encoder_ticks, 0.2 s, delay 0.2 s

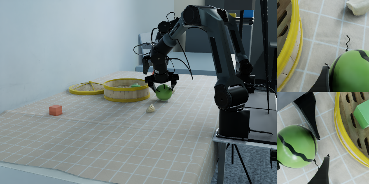R joints 17 112 -88 31 57 -63, 399 -86 114, 12 48 -87, 92 -38 -8, 77. L joints -31 111 -67 -58 37 86, 319 -23 57, 8 -64 -77, -96 -25 10, 71. Camera -70 1241 368, 36 -90 -24, -93 -37 -1
2240,3320,1052,2396,2701,1332,77,1693,3316,1286,1387,2464,3029,71

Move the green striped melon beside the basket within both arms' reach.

2235,3227,1269,2534,2616,1153,78,1693,3316,1286,1387,2464,3029,65
